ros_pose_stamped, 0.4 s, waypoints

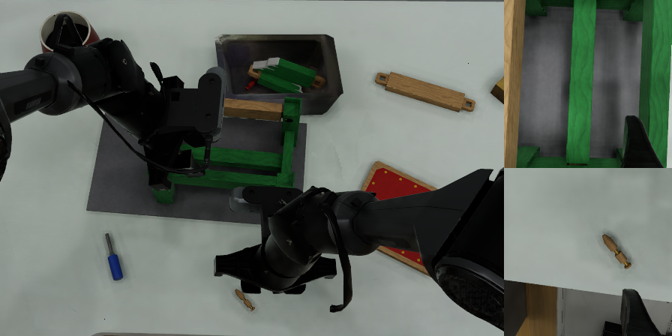R 198 13 87, -3 18 -98, 5 -98 -19, 27. L 348 103 145, -2 -42 -91, -100 5 0, 35. Camera -23 23 955, 40 1 -92, 2 -100 0
right_pose: {position: {x: 0.1985, y: 0.0131, z: 0.0871}, orientation: {x: -0.995, y: -0.024, z: 0.012, w: 0.093}}
right_gripper: {position: 0.0267}
left_pose: {position: {x: 0.3481, y: 0.1030, z: 0.1452}, orientation: {x: 0.674, y: -0.706, z: 0.148, w: 0.158}}
left_gripper: {position: 0.0349}

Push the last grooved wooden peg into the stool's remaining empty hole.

right_pose: {position: {x: 0.1841, y: 0.0225, z: 0.0618}, orientation: {x: -0.962, y: -0.268, z: -0.041, w: 0.042}}
right_gripper: {position: 0.0255}
left_pose: {position: {x: 0.3478, y: 0.1031, z: 0.1452}, orientation: {x: 0.674, y: -0.706, z: 0.148, w: 0.158}}
left_gripper: {position: 0.0364}
